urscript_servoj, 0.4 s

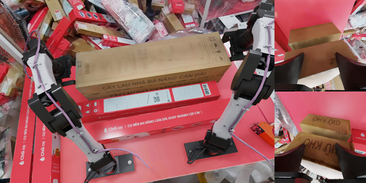R joints -32 112 102 -66 -11 62, 382 -387 156, 30 4 -95, -95 6 -30, 86. L joints 21 113 104 -66 10 -68, 415 315 159, 29 -7 -95, 96 -2 30, 85. Camera -109 30 853, 47 2 -88, -16 -98 -10
servoj([-0.5671, 1.9623, 1.7875, -1.1572, -0.1998, 1.0808]) # right
rq_move(4) # right
servoj([0.3666, 1.9749, 1.8126, -1.1582, 0.1771, -1.1930]) # left
rq_move(4) # left

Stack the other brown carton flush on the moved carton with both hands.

servoj([-0.5238, 1.9922, 1.8040, -1.1532, -0.2980, 1.0912]) # right
rq_move(3) # right
servoj([0.3247, 2.0017, 1.8248, -1.1486, 0.2707, -1.2014]) # left
rq_move(1) # left
